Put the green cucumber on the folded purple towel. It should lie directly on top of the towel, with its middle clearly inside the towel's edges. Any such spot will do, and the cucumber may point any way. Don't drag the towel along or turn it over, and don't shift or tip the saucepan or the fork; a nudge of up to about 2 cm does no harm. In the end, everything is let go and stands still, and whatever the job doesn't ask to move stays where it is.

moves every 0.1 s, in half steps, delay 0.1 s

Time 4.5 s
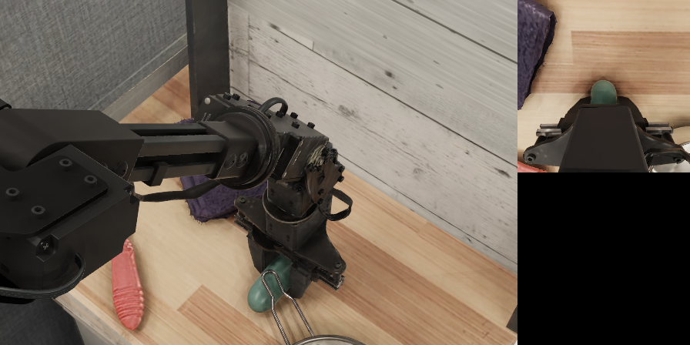C552 R505646334500600501422499563024

R492498514
R491496530
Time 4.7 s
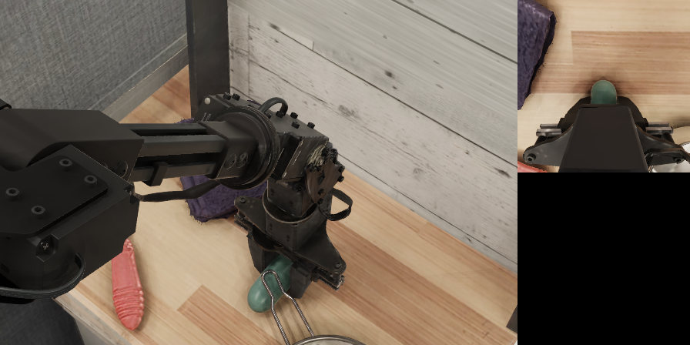C552 R505646335500600501423499564024

R489496537
R483498538
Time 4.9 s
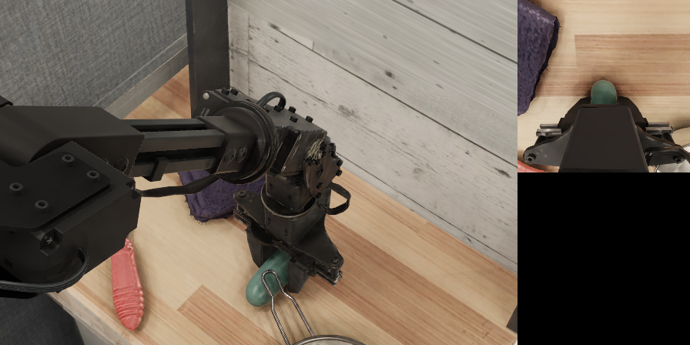C552 R504646338500600501423499564024

R484490534
R486484533
